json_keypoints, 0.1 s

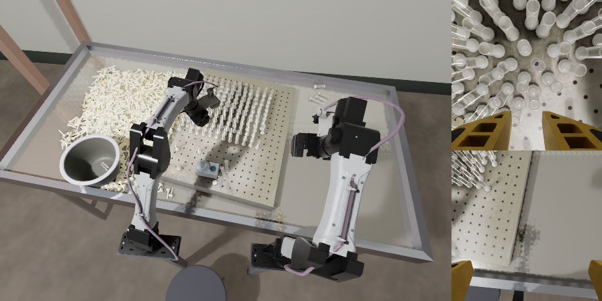R 272 -272 351, 45 0 -89, 1 -100 1, 94. L 487 105 157, 21 -21 -96, -75 -66 -2, 23. Camera -103 -25 958, 49 2 -87, 8 -100 2
{"right": {"points": [218.3, -271.5, 458.2, 271.4, -214.9, 350.4, 272.5, -328.9, 351.3]}, "left": {"points": [461.9, 130.3, 272.0, 470.8, 91.3, 156.9, 503.0, 119.5, 157.8]}}

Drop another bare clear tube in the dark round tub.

{"right": {"points": [218.3, -271.5, 458.4, 271.5, -214.9, 350.7, 272.6, -328.9, 351.5]}, "left": {"points": [472.4, 112.0, 262.9, 481.6, 74.2, 147.4, 513.4, 102.2, 148.6]}}
